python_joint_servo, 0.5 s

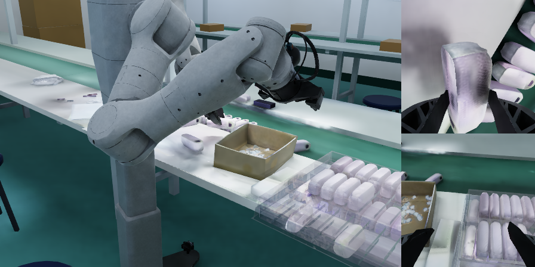R joints -132 -63 168 -130 15 48 83, 252 -403 287, 74 30 -60, 38 -92 1, 82. L joints -13 -60 51 -126 64 -16 -59, 365 115 67, 51 4 -86, 63 66 41, 43. Camera -390 -1051 557, 46 81 -36, 87 -50 0
right.servo_j([-2.300, -1.102, 2.928, -2.262, 0.264, 0.843, 1.442])
right.gripper.move(0.082)
left.servo_j([-0.230, -1.050, 0.895, -2.193, 1.116, -0.282, -1.021])
left.gripper.move(0.043)

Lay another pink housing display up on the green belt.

left.servo_j([-0.406, -0.450, 0.960, -1.975, 1.110, -0.507, -0.316])
left.gripper.move(0.028)
